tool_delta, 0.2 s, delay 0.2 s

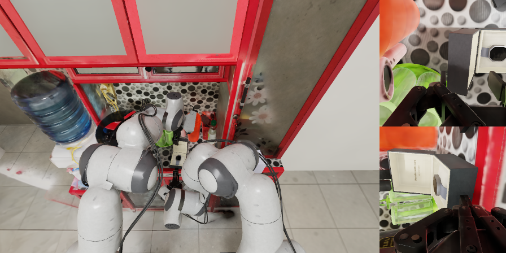R -91 1051 528, 0 31 95, 0 95 -31, 0. L -85 948 670, -1 100 -2, -13 -2 -99, 60. Camera 1075, -1 78 63, 100 1 0

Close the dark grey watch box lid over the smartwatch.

R500500500500500500501 L501510523502500501501
